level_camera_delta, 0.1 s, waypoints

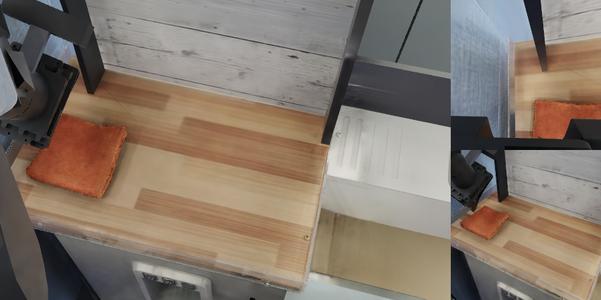R -242 569 373, -4 84 55, 92 24 -31, 28. Camera 610, 0 85 52, 100 0 0

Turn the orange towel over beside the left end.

R506518496496500497499
